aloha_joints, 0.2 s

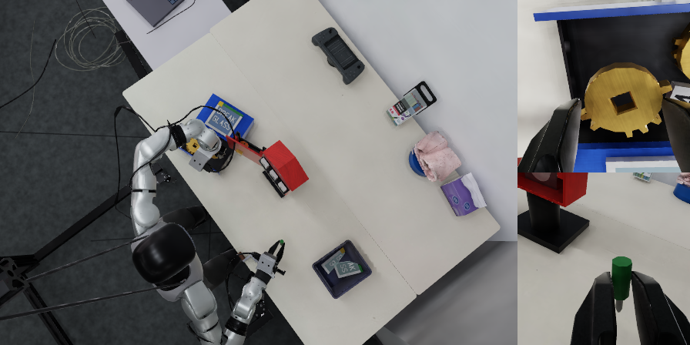R joints 16 -56 1 -41 39 15 -4, 271 -159 123, 89 37 -26, 42 -89 17, 11. L joints -86 70 -83 26 11 -61 -65, 282 219 85, -1 0 -100, -31 95 1, 50. Camera 229 -99 1504, 9 12 -99, 80 -60 0
[-1.496, 1.219, -1.446, 0.455, 0.199, -1.058, -1.141, 0.61, 0.271, -0.970, 0.012, -0.715, 0.683, 0.262, -0.078, 0.13]

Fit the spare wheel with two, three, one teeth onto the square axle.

[-1.496, 1.219, -1.446, 0.455, 0.199, -1.058, -1.141, 0.42, 0.169, -1.101, 0.024, -0.745, 0.766, 0.446, -0.053, 0.00]
